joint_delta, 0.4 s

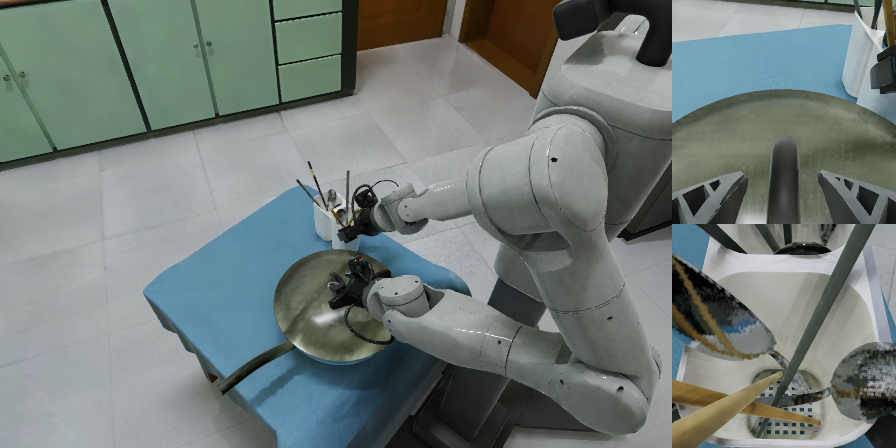R joints -80 -85 43 -75 53 15 -55, 432 -19 94, 64 -7 -76, -17 -98 -5, 79. L joints 131 -87 -94 -115 6 15 -18, 310 177 172, 79 -22 -58, -26 -97 1, 37. Camera -91 651 1002, 46 -52 -72, -75 -66 0

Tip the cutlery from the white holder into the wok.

R524482498544497503501500 L484499504516502498502499
